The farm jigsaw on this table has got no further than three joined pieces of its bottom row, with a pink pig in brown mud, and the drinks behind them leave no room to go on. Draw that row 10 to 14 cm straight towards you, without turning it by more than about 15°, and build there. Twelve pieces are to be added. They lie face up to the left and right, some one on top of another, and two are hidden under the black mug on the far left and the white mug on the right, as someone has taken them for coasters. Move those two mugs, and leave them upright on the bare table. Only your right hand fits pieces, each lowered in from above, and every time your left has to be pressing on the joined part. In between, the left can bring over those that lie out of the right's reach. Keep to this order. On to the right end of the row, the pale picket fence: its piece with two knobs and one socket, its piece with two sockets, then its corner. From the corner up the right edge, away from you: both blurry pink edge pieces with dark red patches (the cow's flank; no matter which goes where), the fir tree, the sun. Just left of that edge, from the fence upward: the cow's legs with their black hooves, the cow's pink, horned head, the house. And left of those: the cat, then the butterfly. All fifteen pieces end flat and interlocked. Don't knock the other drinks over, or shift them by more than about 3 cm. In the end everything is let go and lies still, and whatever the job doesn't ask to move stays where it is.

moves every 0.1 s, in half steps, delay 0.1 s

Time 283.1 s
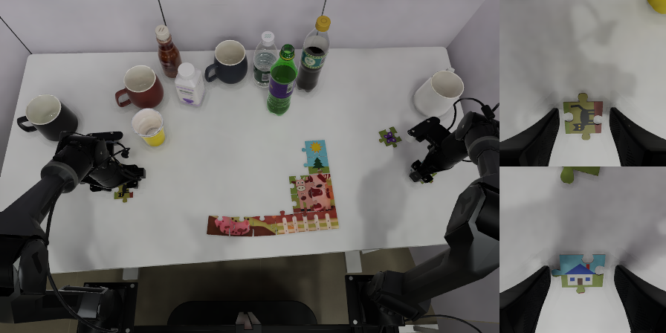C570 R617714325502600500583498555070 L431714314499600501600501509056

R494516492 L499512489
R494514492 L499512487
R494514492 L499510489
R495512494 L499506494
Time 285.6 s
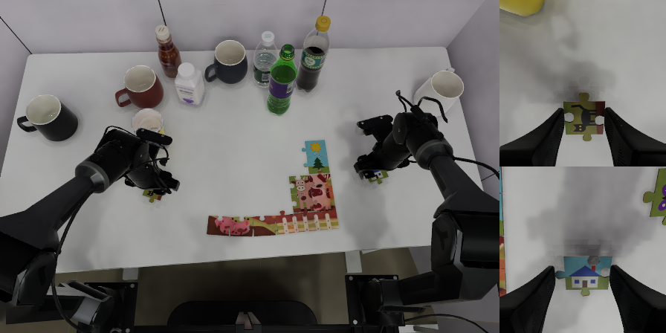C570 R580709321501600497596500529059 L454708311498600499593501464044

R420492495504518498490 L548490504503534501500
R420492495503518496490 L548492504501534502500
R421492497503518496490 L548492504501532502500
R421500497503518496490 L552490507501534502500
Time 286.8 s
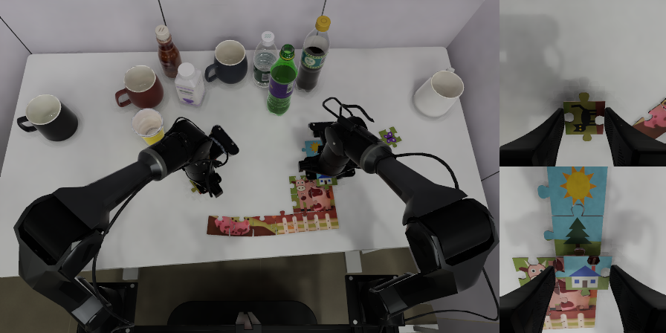C570 R553711319502600498600498508059 L483708316499600501556502417044

R500494504 L575492522504548500500
R500496504 L570494522504546500500
L547494515503534501500
L539500513503528501500
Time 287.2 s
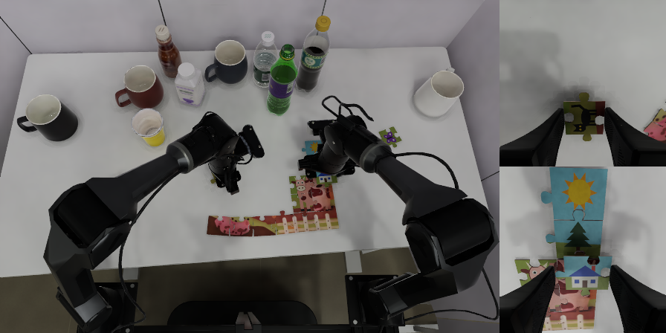C570 R553710320503600499600497509059 L494709319500600503538503407044

L534504511503524501500
L534506511503524501500
L529504511503520501500
L521500508503514501500
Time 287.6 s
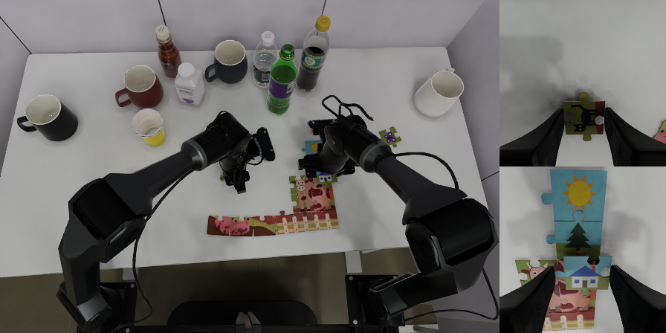C570 R553710321503600499600497509059 L499712321500600503526503403044

L514500507501510502500
L511502504501510502500
L509502505501508502500
L509504505502508504500
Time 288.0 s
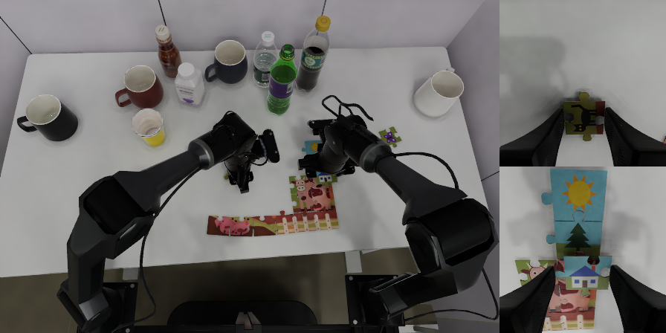C570 R553710321503600499600497509059 L501714321499600502521502402044

L511504506501508502500
L511500504501508502500
L507500501501506502500
hold
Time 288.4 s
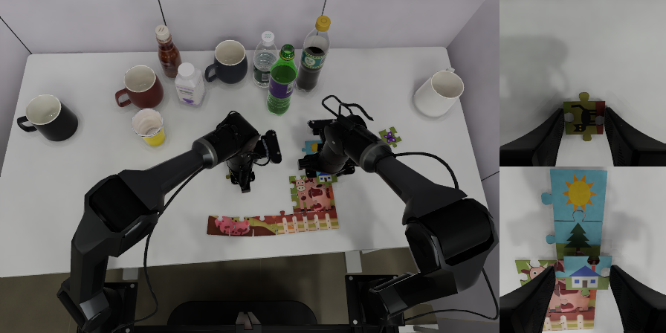C570 R553710321503600499600497509059 L502715322499600502519502402044

hold
hold
L502500499501504502514
L500498500501502502513
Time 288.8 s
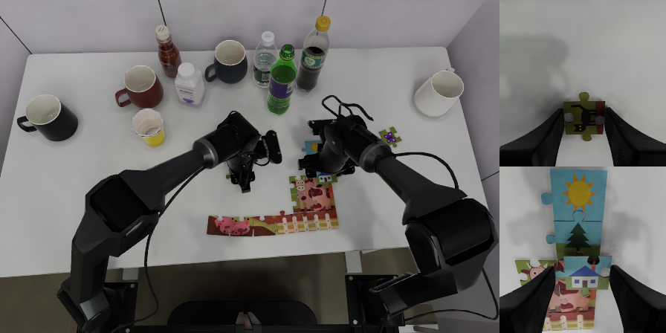C570 R553710321503600499600497509059 L502715322498600502518502402046

L500498500500502500507
hold
L500484500503502496500
L500468500506500495500
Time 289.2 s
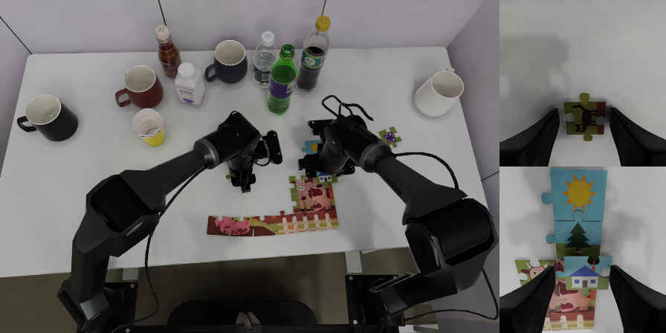C570 R553710321503600499600497509059 L502715322498600503517503402056

L495460485506496493496
L489450472507490490500
L483454459510482484487
L481464449514476478489
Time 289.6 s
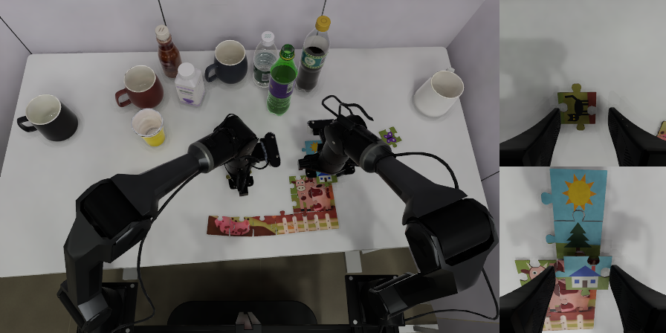C570 R553710321503600499600497509059 L500711318500600504520504402047

L480476443516472473485
L479482441516472468489
L480484439517470466484
L480484439516470464489
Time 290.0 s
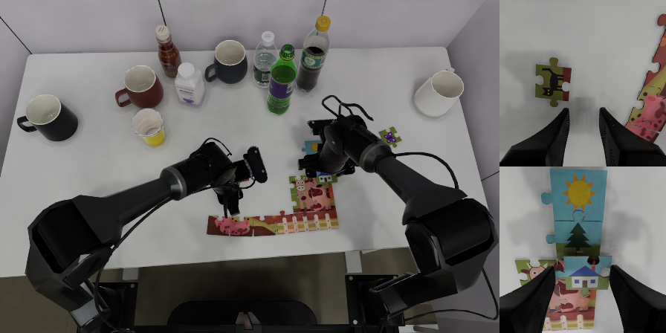C570 R553710321503600499600497509059 L496710308510599511532508405029

L480486439513470461484
L480488439512472459489
L481500445508476461490
L485508454506480466494
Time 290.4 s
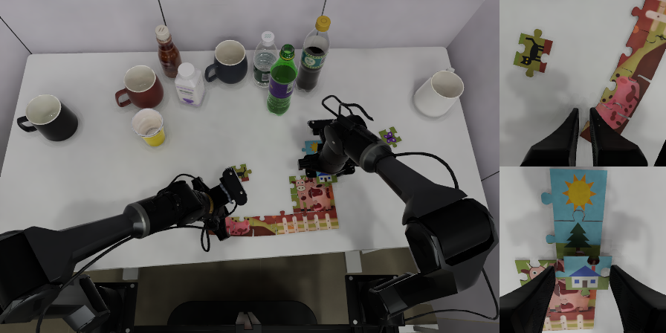C570 R553710321503600499600497509059 L491710295527594521548505412006

L490508469504484471500
L492508479503486479496
L492506488503490483500
L492506493504492485500
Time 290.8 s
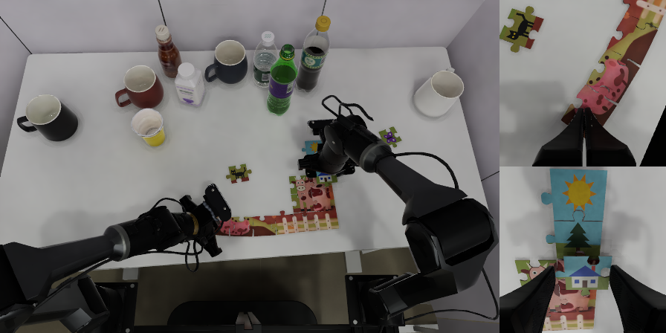C570 R553710321503600499600497509059 L489714290534591523553502415000

L494502496504494489500
L491504495501494493500
L487508495498494496500
L486510493
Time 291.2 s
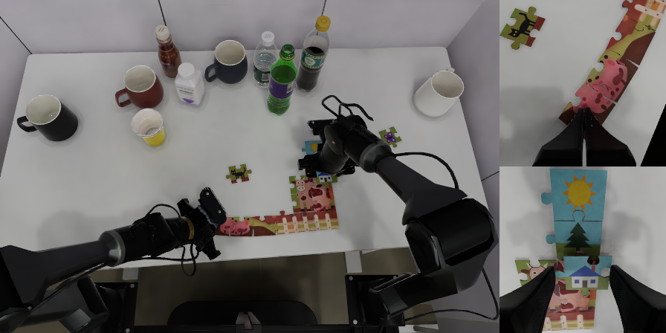C570 R553710321503600499600497509059 L489714290539588526555501416000

L482514495
L480516494
L477520493
L478520491
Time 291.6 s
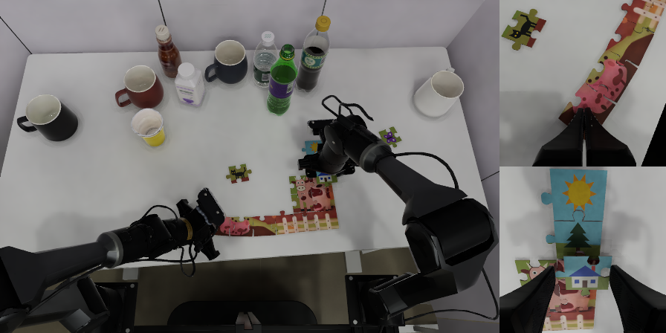C570 R553710321503600499600497509059 L489714290541587527555500416000

L480518490498498505500
L480518490496498506500
L479518492494496507500
L479518492494498507500
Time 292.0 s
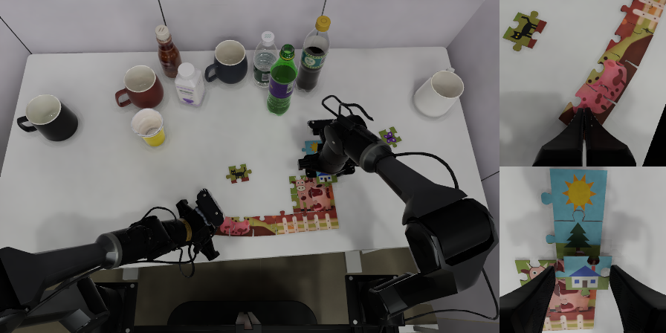C570 R553710321503600499600497509059 L489714290542586528555501416000

L478518491494498507500
L478518491494498507500
L480518490494496507500
L478520491494496507500
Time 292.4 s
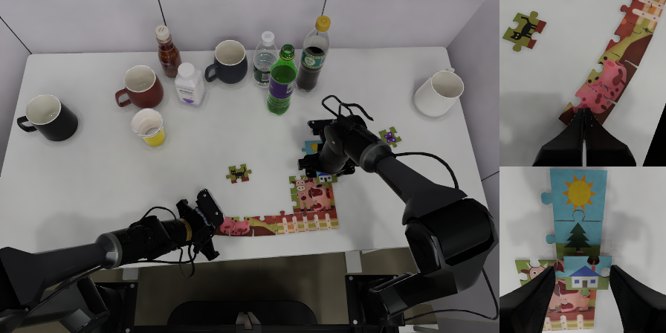C570 R553710321503600499600497509059 L489714290542586528554501416000

R475498512 L478520491494496507500
R453496522 L478518491494496507500
R444496526 L478518491494496507500
R451496523 L478520491494496507500
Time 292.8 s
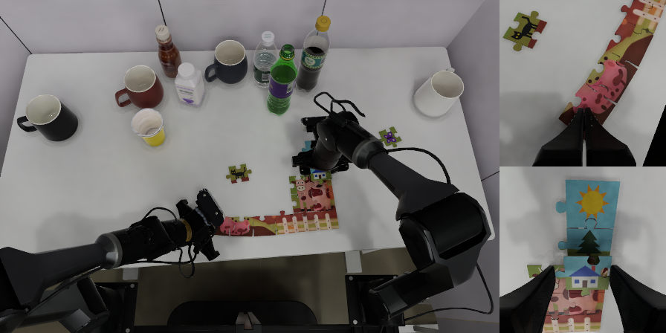C570 R547710324503600499599497510059 L489714290542586528555501416000

R462498518 L478520491494496507500
R469504514 L478518491494498507500
R476508509 L478518491494498507500
R481510507 L478520491494498507500
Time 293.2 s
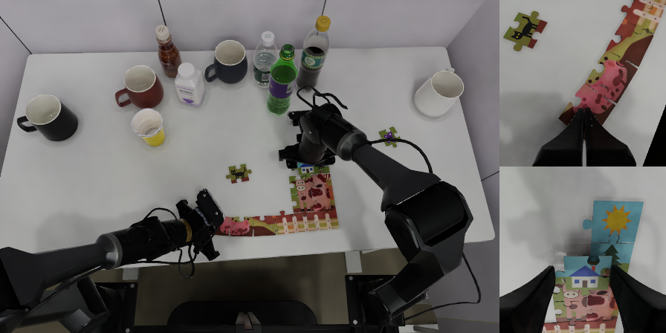C570 R542710326503600499599497510059 L489714290542586528555501416000

R484508508 L478520491494496507500
R484508508 L478518491494496507500
R484508508 L478518491494496507500
R486508507 L478518491494498507500
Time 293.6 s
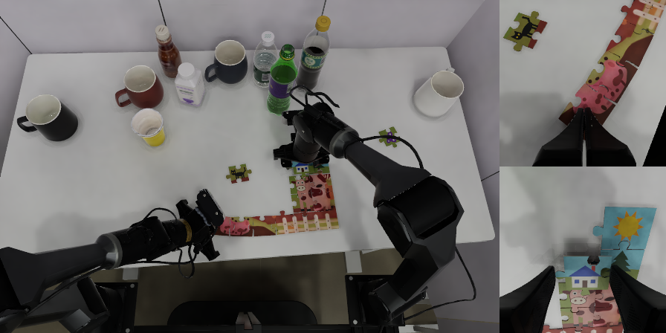C570 R539712327504600499599496509059 L489714290542586529555501416000

R489504505 L478520491494498507500
R493502503 L478518491494498507500
R495500504 L478518491494496507500
R497500504 L478518491494496507500
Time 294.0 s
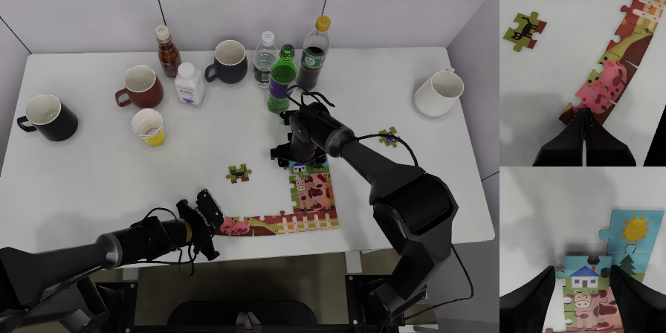C570 R538713328504600498599496509059 L489714290542586528555501416000

L478518491494496507500
L478518491494496507500
L476520491494496507500
L478520491494498507500
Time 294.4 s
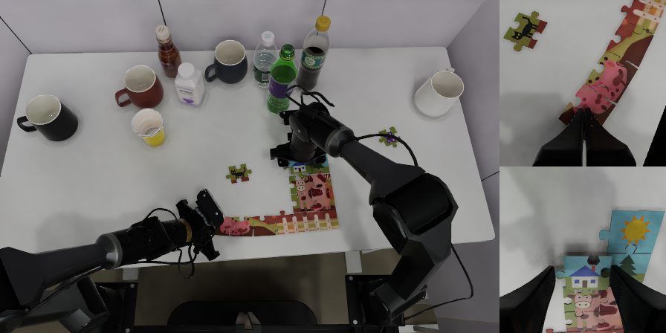C570 R538713328504600498600496509059 L489714290542586529555501416000

L478518491494498507500
R494502496 L478518491494498507500
R490506493 L478518491494496507500
R492506493501502502490 L478520491493496508500
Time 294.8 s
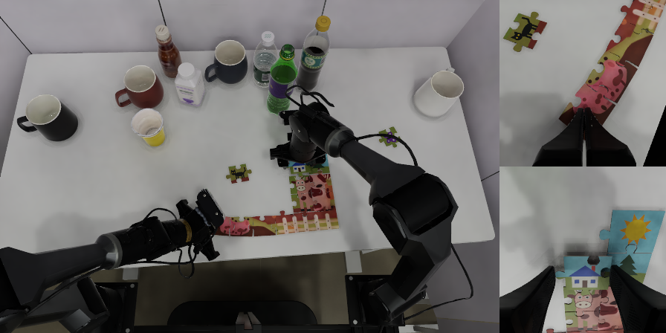C570 R537713328504600498600496509059 L489714290542586529555501416000

R496508495 L478520491493496508500
R498512496 L478518491494498507500
R500510496 L478518491494498507500
R500508496 L478520491494498507500
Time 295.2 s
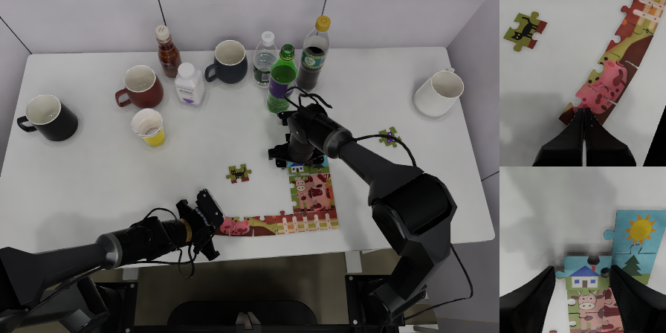C570 R537713328503600499600497508059 L489714290542586529555501416000

R502506495 L478518491494496507500
R501506493 L478518491494496507500
R501508493 L478520491493496508500
R502510495 L478520491493498508500
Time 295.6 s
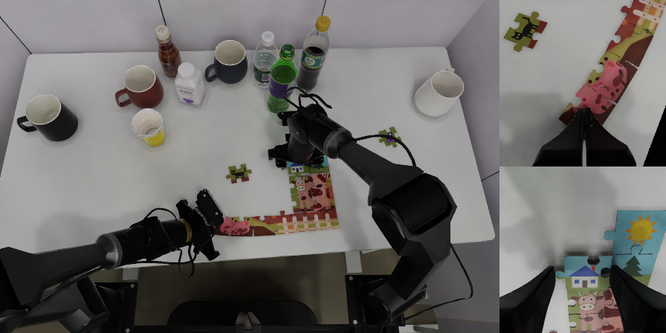C570 R537714328503600499600497508059 L489714290542586529555501416000

R500512496 L478518491494498507500
R499512498 L478518491494498507500
R499510498 L478520491493496508500
R499506498 L478520491494496507500
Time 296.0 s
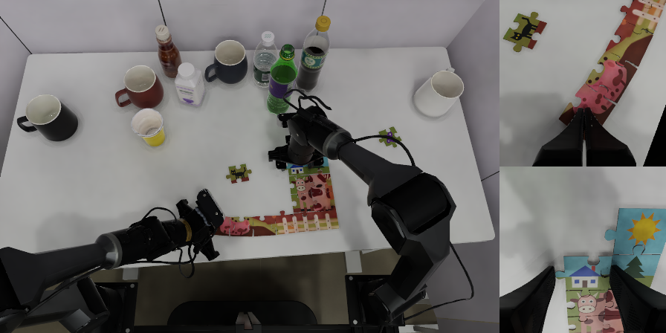C570 R537715327503600499600497508059 L489714290542586528554501416000

R499506498 L478518491494496507500
R499506498 L478518491493496508500
R499506498 L478520491493496508500
R499506498 L478518491494498507500
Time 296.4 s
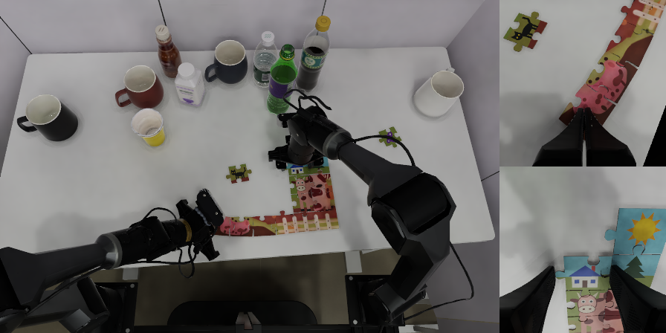C570 R537715327503600499600497508059 L489714290542586529555501416000

R499506498 L478518491494498507500
R499506498 L478518491494498507500
R500502500500500500514 L478520491494498507500
R500498500500500500508 L478520491493498508500
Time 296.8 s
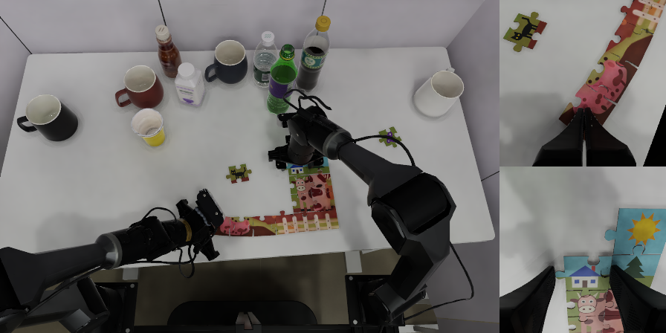C570 R537715327503600499600497508061 L489714290543586528554501416000

L478518491493496508500
L478518491494496507500
L480518490494496507500
L478518491494496507500
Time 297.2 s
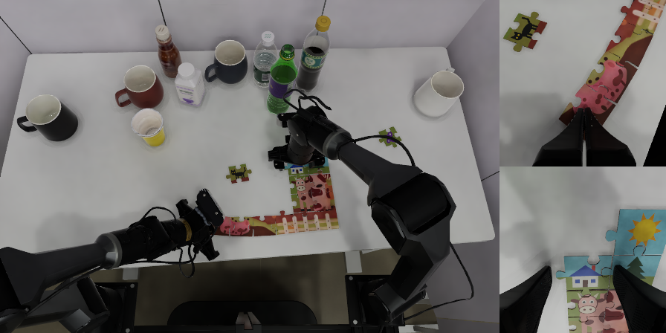C570 R537715328503600499600497508067 L489714290543586528555501416000

L478518491494496507500
L478520491493496508500
L478520491493496508500
L478520491494498507500
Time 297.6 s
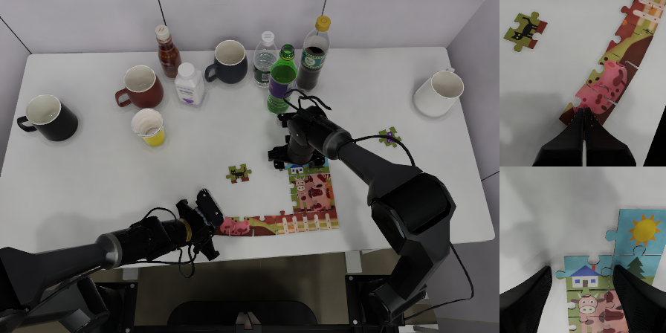C570 R537715328503600499600497508067 L489714290542586529555501416000

R502486499 L478518491494498507500
R500470500 L478518491494498507500
R488462499500484500500 L478520491493498508500
R475456498501468502500 L478520491493496508500
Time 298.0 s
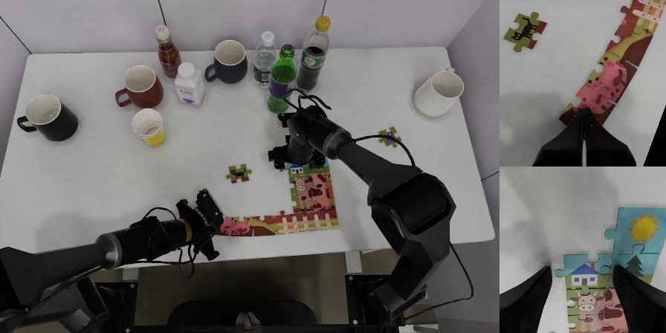C570 R537714327504600498600496509067 L489714290543586528554501416000

R466460498501456502500 L478518491494496507500
R463466497503450501500 L478518491494496507500
R463476497504450503500 L478520491493496508500
R463484497502450504500 L478520491493498508500
